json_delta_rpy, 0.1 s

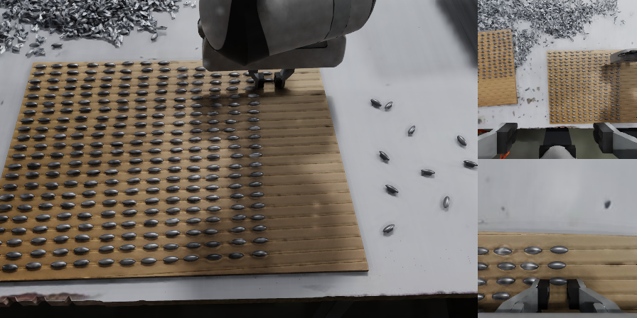R 471 -90 16, -1 0 -100, 4 -100 0, 18. L 329 234 317, 1 0 -100, -1 -100 0, 78. Camera -4 -14 499, 56 -4 -83, -3 -100 3

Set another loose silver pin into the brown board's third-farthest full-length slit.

{"right": {"position": {"x": -0.4, "y": 0.0, "z": 0.3}, "rotation": {"roll": 0.2, "pitch": -0.2, "yaw": 0.0}, "grip": 0.42}}
